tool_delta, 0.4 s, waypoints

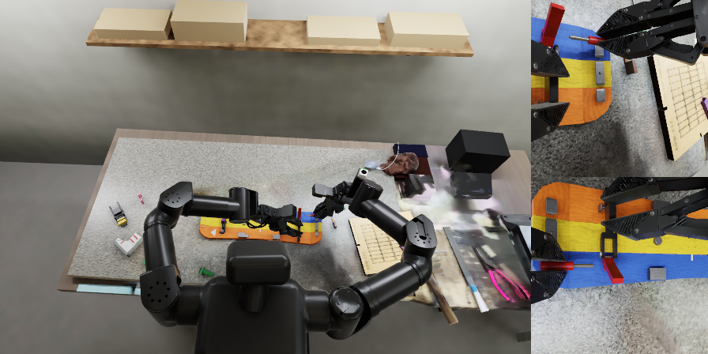R 225 1281 608, -40 92 3, 7 0 100, 10. L 145 1289 542, 70 72 2, -7 10 -99, 29. Camera 1344, 0 85 53, 100 0 0

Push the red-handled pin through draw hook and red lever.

R501500506500500500490 L500495500501499501471
